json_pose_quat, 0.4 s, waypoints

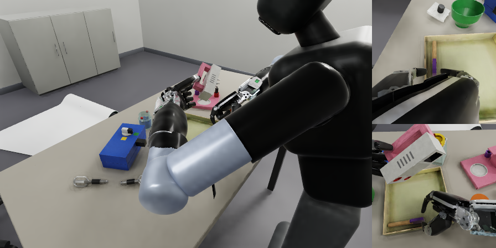R 246 7 51, -10 79 -60, 99 12 -1, 23, tips 1 27 142, -8 68 132, -10 40 76, -28 43 76, -45 48 72. L 327 44 211, -17 -96 21, 59 -27 -76, 21, tips -21 23 138, -11 61 126, 0 49 79, 16 48 69, 34 54 70. Camera -32 591 496, 49 -67 -56, -81 -59 0
{"right": {"position": [0.246, 0.007, 0.051], "rotation": [0.337, -0.593, -0.670, -0.293], "gripper": 0.023, "thumb": [0.001, 0.027, 0.142], "index": [-0.008, 0.068, 0.132], "middle": [-0.010, 0.040, 0.076], "ring": [-0.028, 0.043, 0.076], "little": [-0.045, 0.048, 0.072]}, "left": {"position": [0.327, 0.044, 0.211], "rotation": [0.195, 0.262, 0.573, -0.752], "gripper": 0.021, "thumb": [-0.021, 0.023, 0.138], "index": [-0.011, 0.061, 0.126], "middle": [0.000, 0.049, 0.079], "ring": [0.016, 0.048, 0.069], "little": [0.034, 0.054, 0.070]}}

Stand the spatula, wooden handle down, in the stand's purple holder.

{"right": {"position": [0.243, 0.030, 0.027], "rotation": [0.339, -0.594, -0.669, -0.292], "gripper": 0.030, "index": [-0.008, 0.068, 0.131]}, "left": {"gripper": 0.000, "thumb": [-0.021, 0.023, 0.139], "index": [-0.011, 0.061, 0.125]}}
